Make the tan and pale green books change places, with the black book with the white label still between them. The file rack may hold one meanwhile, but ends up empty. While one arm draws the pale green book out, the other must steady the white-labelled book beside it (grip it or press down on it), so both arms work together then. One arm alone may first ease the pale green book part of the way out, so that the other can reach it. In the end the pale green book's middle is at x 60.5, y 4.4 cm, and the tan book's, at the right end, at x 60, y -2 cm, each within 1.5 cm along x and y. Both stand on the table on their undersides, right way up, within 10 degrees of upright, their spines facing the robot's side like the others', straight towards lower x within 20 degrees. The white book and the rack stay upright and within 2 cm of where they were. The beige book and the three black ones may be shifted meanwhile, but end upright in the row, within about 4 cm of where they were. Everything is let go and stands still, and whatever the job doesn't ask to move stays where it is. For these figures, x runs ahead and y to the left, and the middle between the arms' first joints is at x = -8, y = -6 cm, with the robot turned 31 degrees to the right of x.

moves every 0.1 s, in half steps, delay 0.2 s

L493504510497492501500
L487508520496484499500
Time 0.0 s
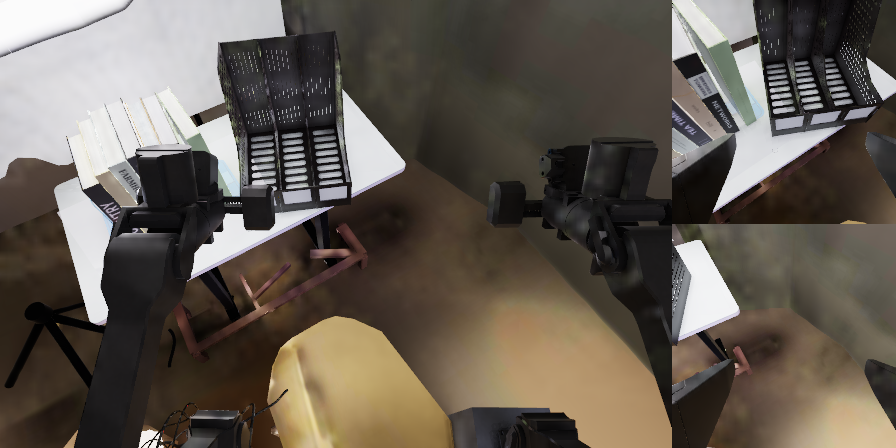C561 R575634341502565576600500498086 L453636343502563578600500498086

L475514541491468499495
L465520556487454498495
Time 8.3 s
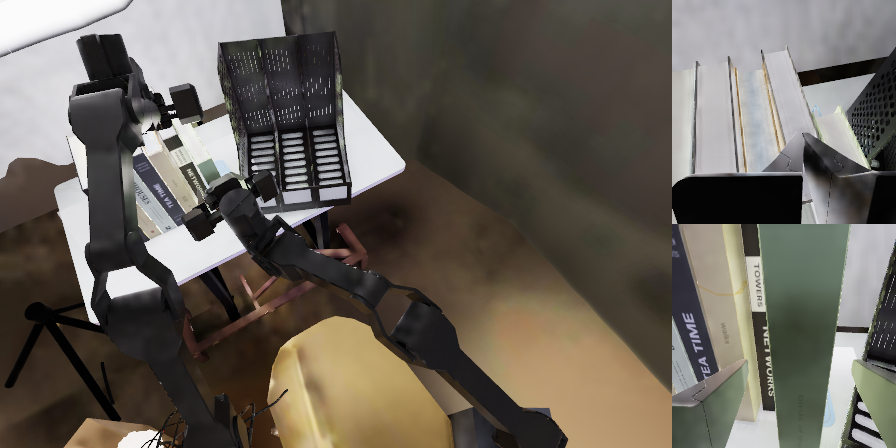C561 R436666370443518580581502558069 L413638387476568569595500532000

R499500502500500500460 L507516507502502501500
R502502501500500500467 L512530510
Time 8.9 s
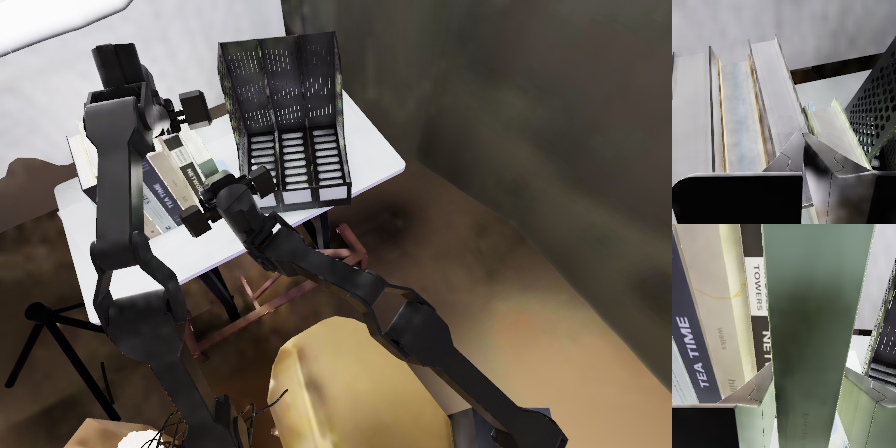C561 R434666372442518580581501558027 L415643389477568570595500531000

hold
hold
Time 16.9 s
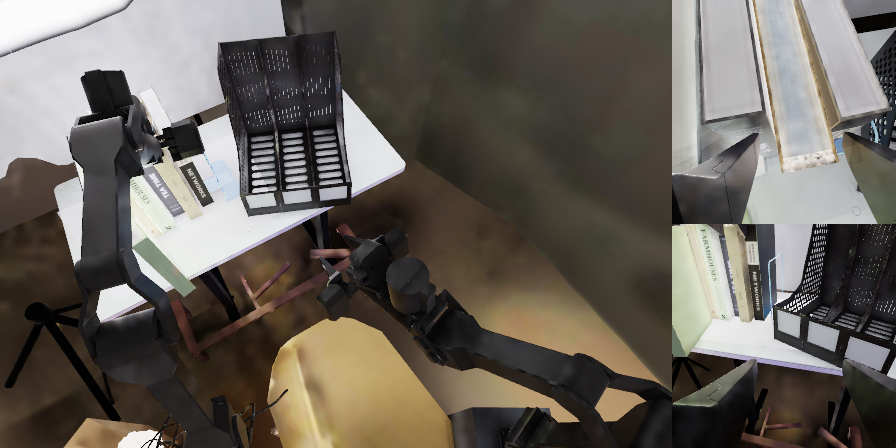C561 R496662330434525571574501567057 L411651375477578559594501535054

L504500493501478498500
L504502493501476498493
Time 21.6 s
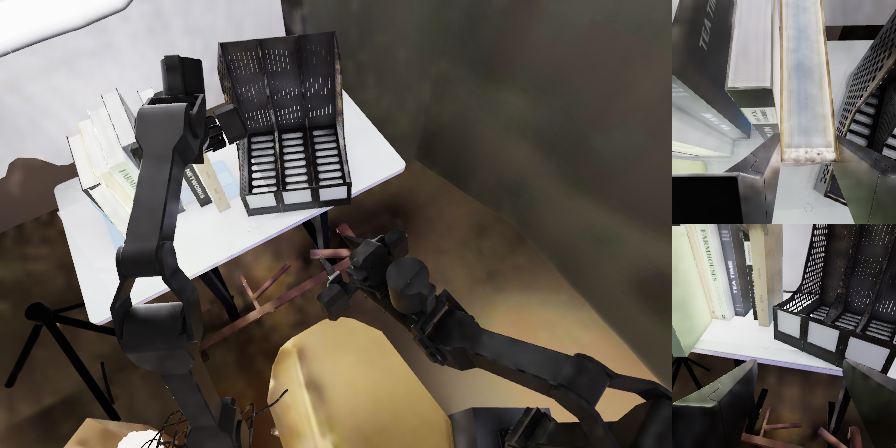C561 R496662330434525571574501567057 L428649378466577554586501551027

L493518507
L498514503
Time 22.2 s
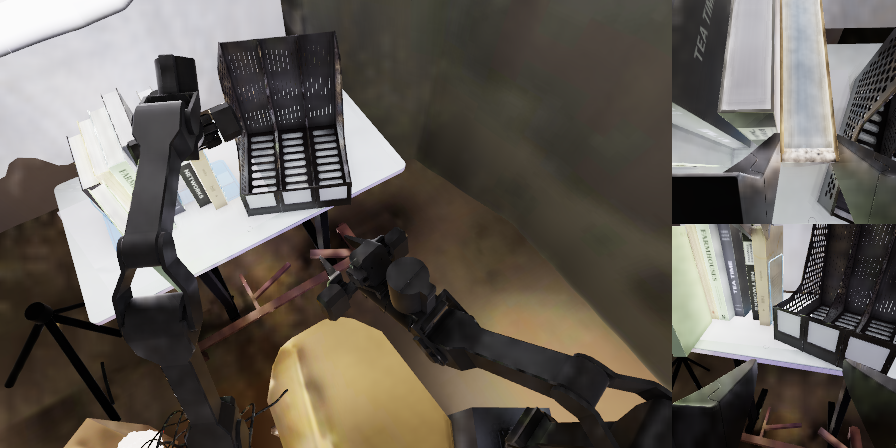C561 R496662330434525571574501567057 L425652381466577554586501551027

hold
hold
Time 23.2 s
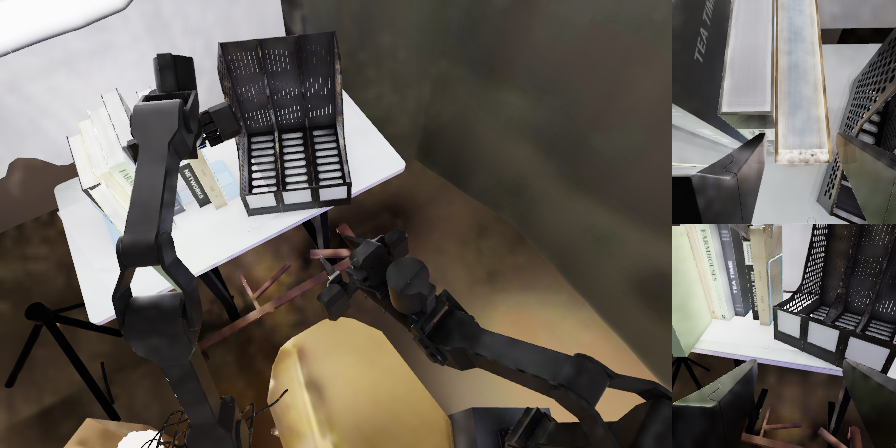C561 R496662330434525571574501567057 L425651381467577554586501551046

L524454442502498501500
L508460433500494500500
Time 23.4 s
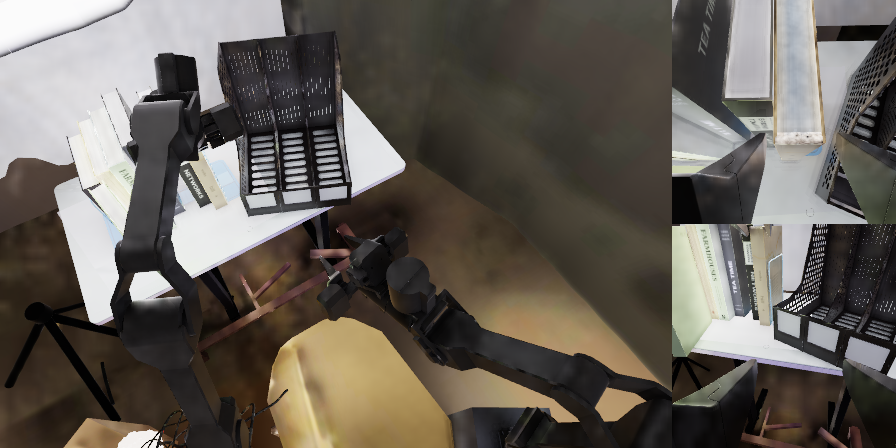C561 R496662330434525571574501567057 L428648377467577554586501551046

L493466431500492500500
L473470413499488502510
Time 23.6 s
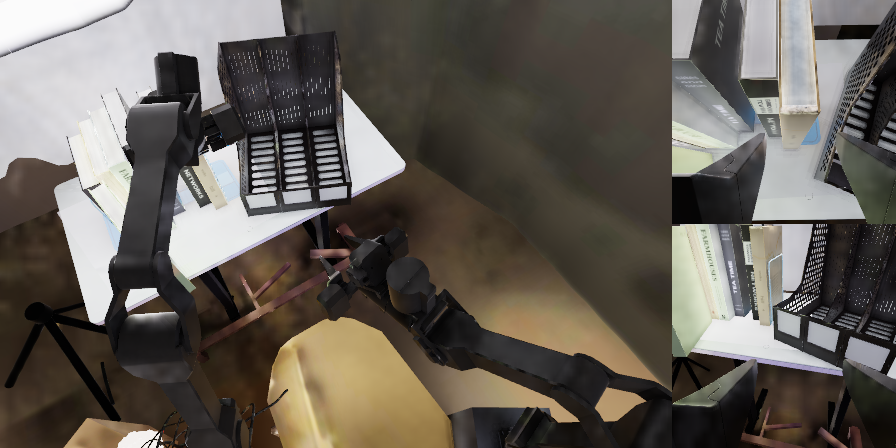C561 R496662330434525571574501567057 L430643370466577554585501552046

L465468396499486502510
L459482384500482500511
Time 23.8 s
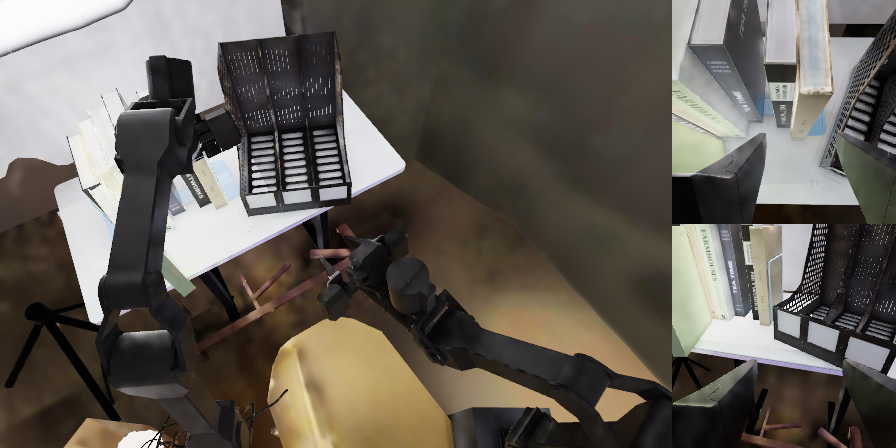C561 R496662330434525571574501567057 L428640362464577553584501555050

L460492378500482500505
L464506383500482500509
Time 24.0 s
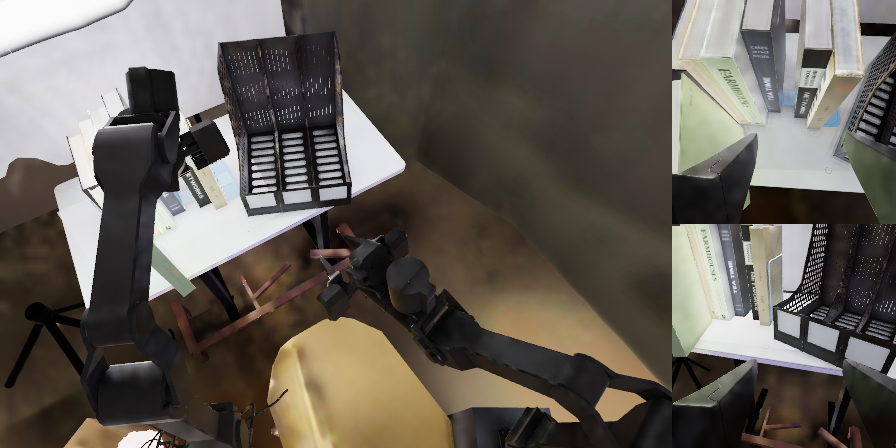C561 R496662330434525571574501567057 L423637350461577550580501560057

L467508390500482500506
L476510420500488500506
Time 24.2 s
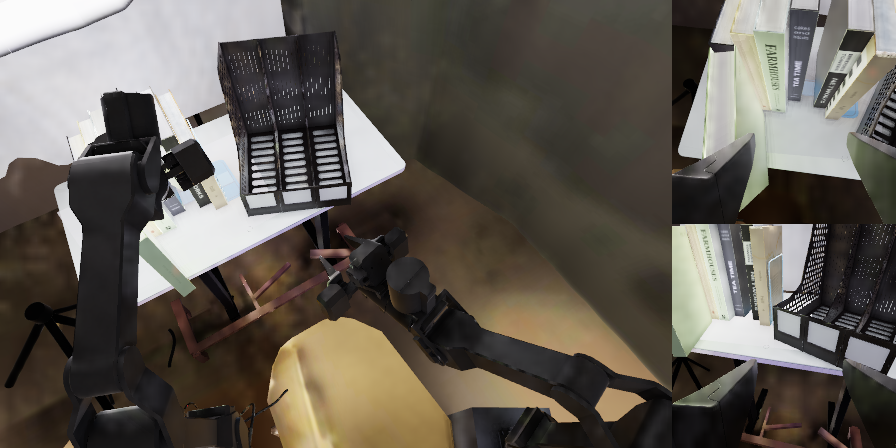C561 R496662330434525571574501567057 L420637341459577548577501564061

L483504446500492500500
L493502474
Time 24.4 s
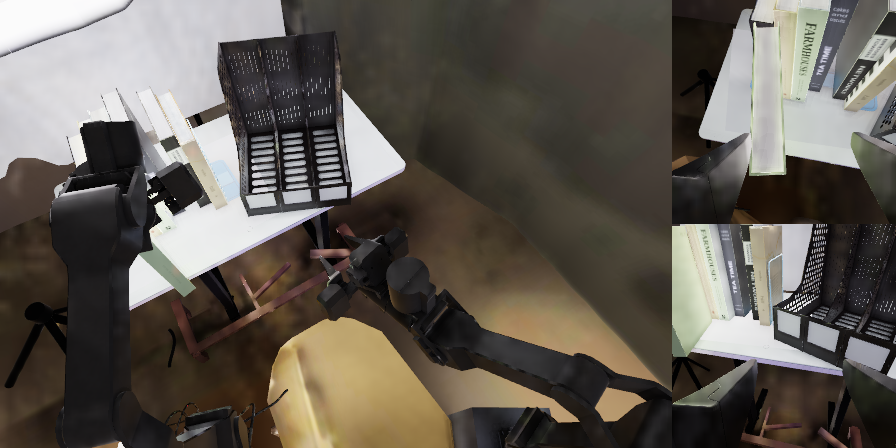C561 R496662330434525571574501567057 L416638329455577545572501569066

L497498491
hold
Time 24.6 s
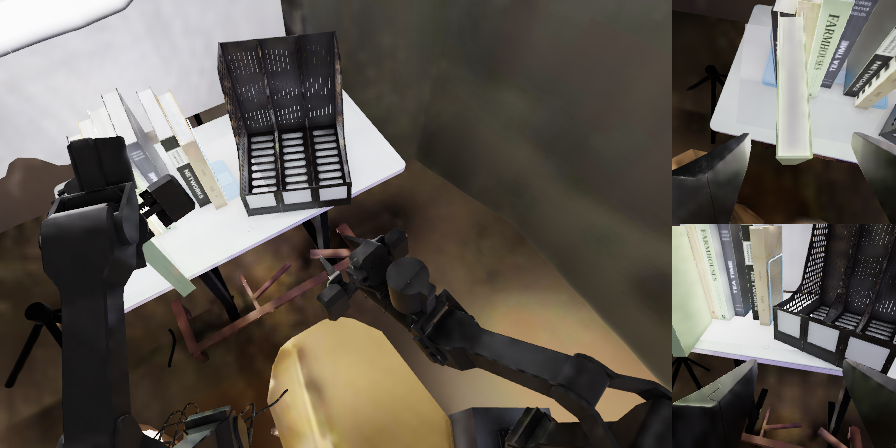C561 R496662330434525571574501567057 L416638326455577545571501570066

hold
hold
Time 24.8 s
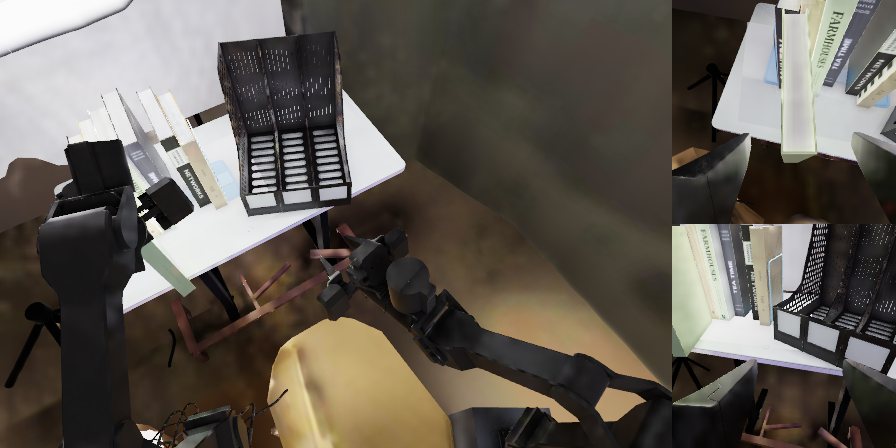C561 R496662330434525571574501567057 L416638326455577545571501570066

hold
L499514502
L498532503
L497546505500498500493
L496550507500498500493
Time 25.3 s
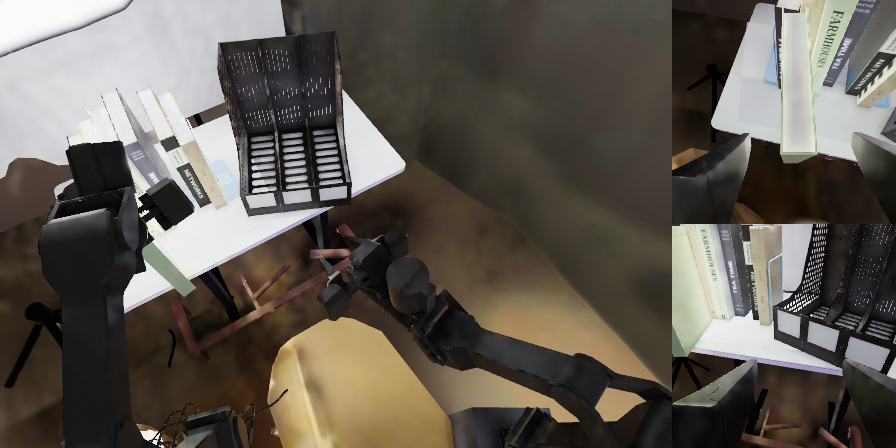C561 R496662330434525571574501567057 L416641326455577545571501570066

L494544506500500500492
L494538506
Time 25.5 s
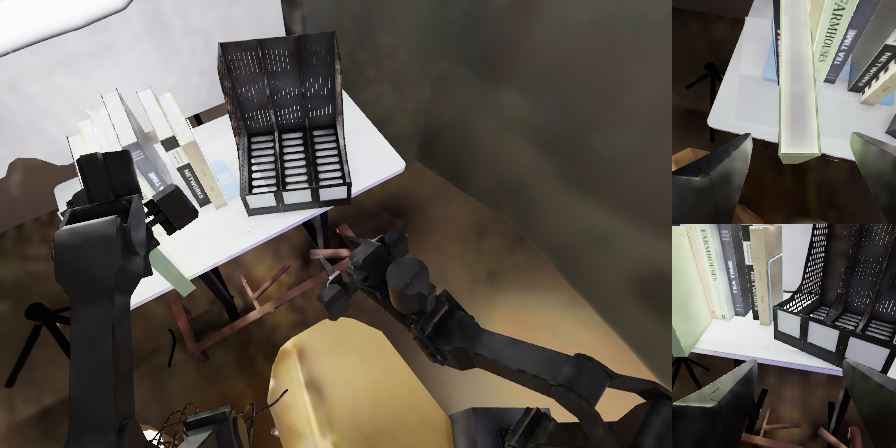C561 R496662330434525571574501567057 L415646327455577544571501570053

L498520503502500501460
L499510502500500500460
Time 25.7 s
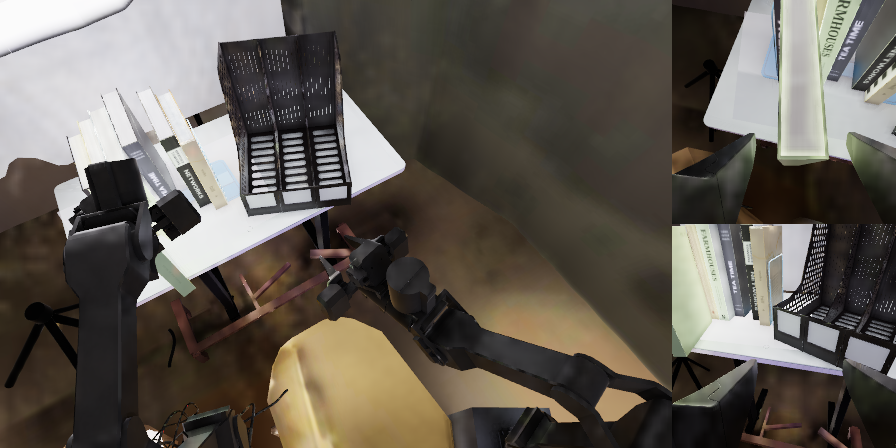C561 R496662330434525571574501567057 L415649327455577544571501570056

L500500500500500500460
L500500500500500500475
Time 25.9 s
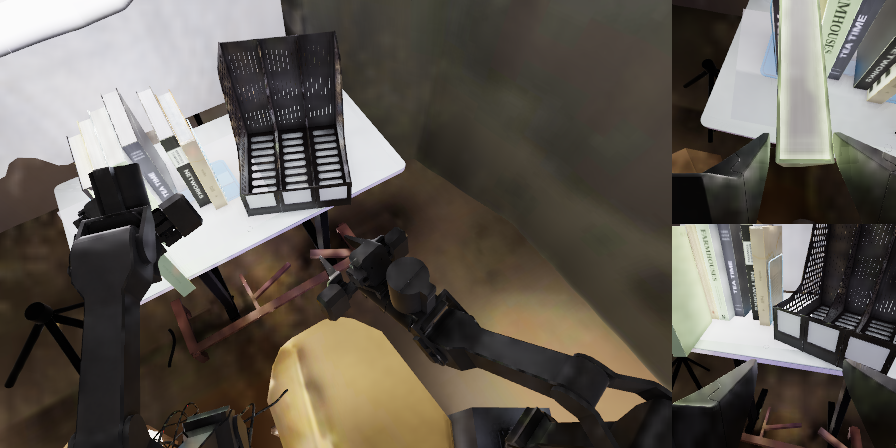C561 R496662330434525571574501567057 L414651328455577545571501570034

L500500500500500500475
L500500500500500500475
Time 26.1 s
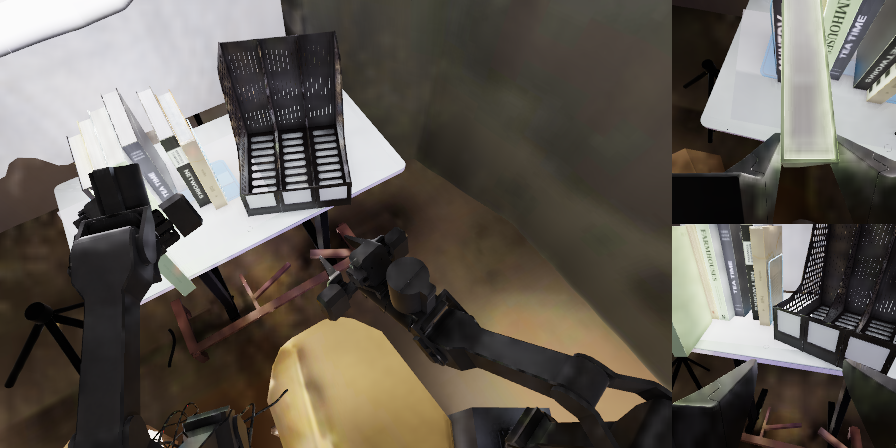C561 R496662330434525571574501567057 L414651328455577545571501570026

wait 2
L509490504500502500490
L521480509500506500490
L537482520503514499490
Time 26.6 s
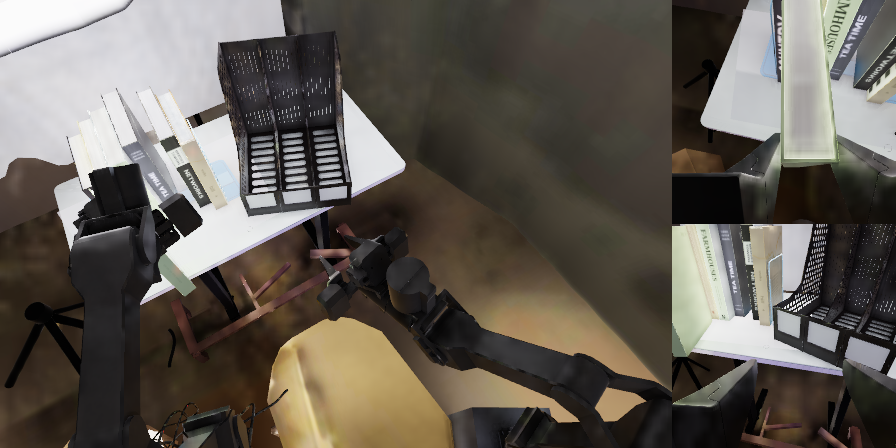C561 R496662330434525571574501567057 L415651328455577544571501570026

L546490525502518501490
L556496532500522500490
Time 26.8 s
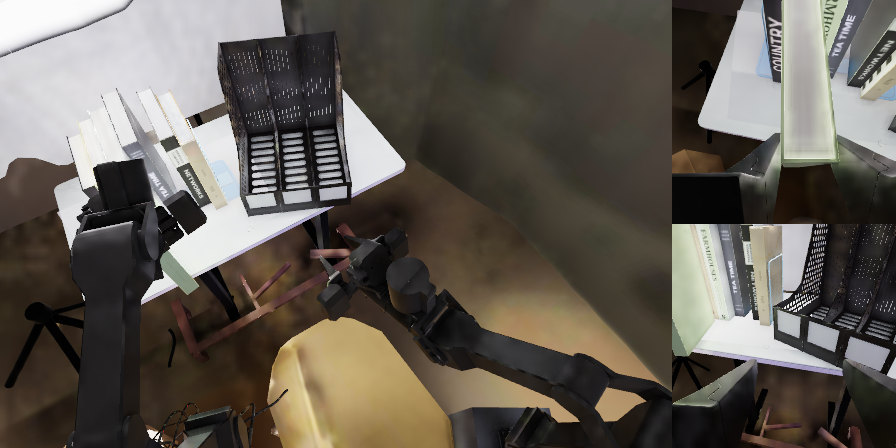C561 R496662330434525571574501567057 L418649329457577546574501567026

L559496534500524500490
L542498535500518500490
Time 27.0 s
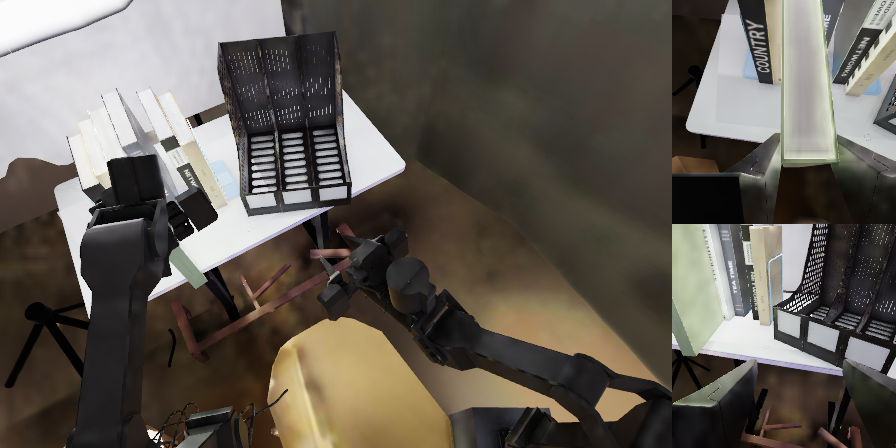C561 R496662330434525571574501567057 L424649332460577550579501561026

L522498536502512501490
L500498536503506499490
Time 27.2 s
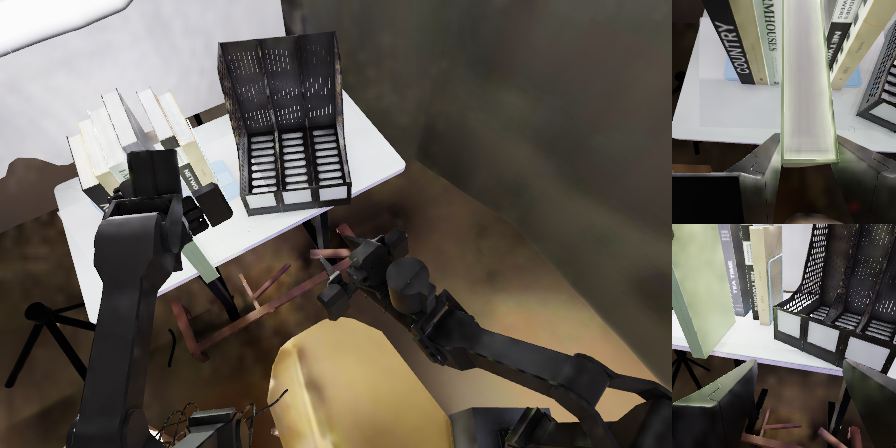C561 R496662330434525571574501567057 L429649336465578552584501555026

L490498537
L491496521
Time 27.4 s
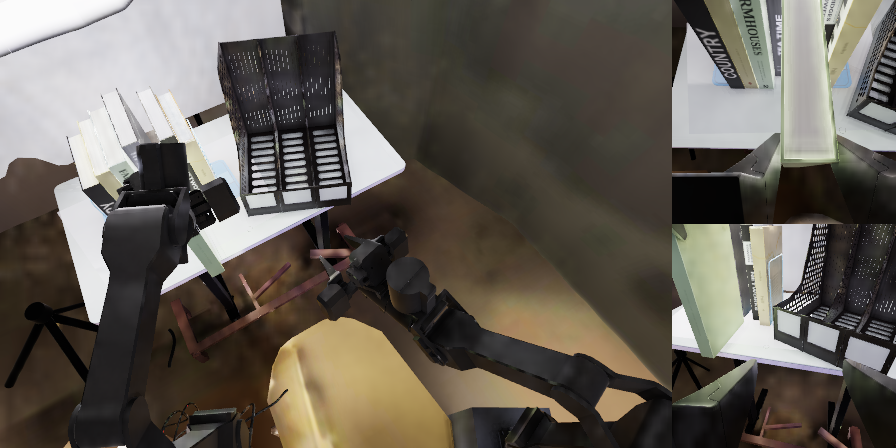C561 R496662330434525571574501567057 L430649338465577553585501553026

L497500508
hold
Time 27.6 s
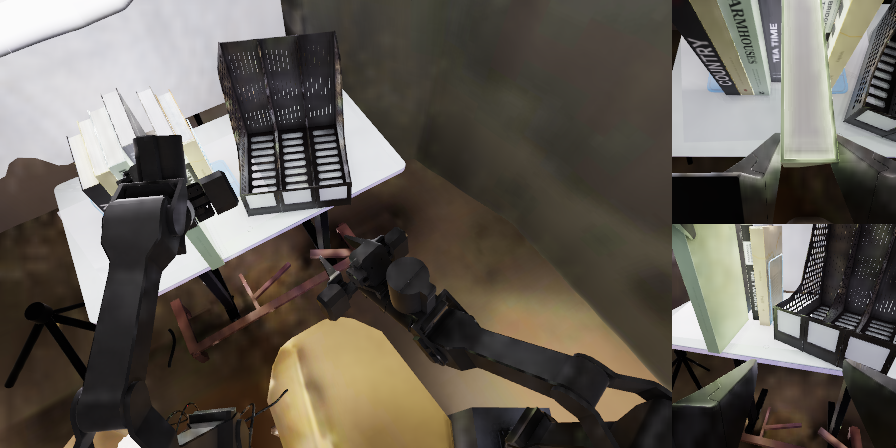C561 R496662330434525571574501567057 L429649342466577554585501553026

hold
hold
